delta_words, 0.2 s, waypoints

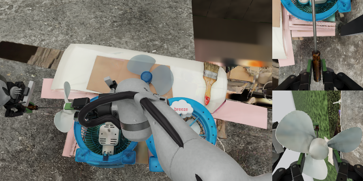R -222 924 324, -94 32 10, 31 94 -12, 59. L -397 977 356, 30 95 -3, -12 0 -99, 19. Camera 1261, 0 92 40, 100 0 0

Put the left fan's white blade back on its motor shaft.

R left 2 down 1 near 1 cw 1 L right 0 close 19
